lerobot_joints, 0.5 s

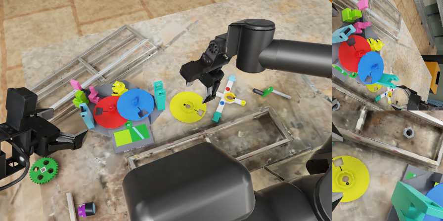R joints -107 -65 110 -114 -25 25 65, 431 -227 187, 0 28 -96, 95 29 8, 76. L joints 18 90 37 -141 100 45 -1, 376 160 327, 50 -65 -57, -79 -61 0, 107. Camera 12 44 877, 48 -18 -86, -35 -94 0
{"right_j1.pos": -107.1, "right_j2.pos": -65.2, "right_j3.pos": 110.4, "right_j4.pos": -113.9, "right_j5.pos": -24.8, "right_j6.pos": 24.6, "right_j7.pos": 65.1, "right_grip.pos": 71, "left_j1.pos": 18.5, "left_j2.pos": 89.7, "left_j3.pos": 37.4, "left_j4.pos": -140.7, "left_j5.pos": 99.9, "left_j6.pos": 44.7, "left_j7.pos": -1.4, "left_grip.pos": 100}

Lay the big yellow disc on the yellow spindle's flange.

{"right_j1.pos": -98.5, "right_j2.pos": -61.4, "right_j3.pos": 111.0, "right_j4.pos": -104.7, "right_j5.pos": -31.2, "right_j6.pos": 28.2, "right_j7.pos": 54.2, "right_grip.pos": 72, "left_j1.pos": 18.5, "left_j2.pos": 89.7, "left_j3.pos": 37.4, "left_j4.pos": -140.7, "left_j5.pos": 99.9, "left_j6.pos": 44.7, "left_j7.pos": -1.4, "left_grip.pos": 100}
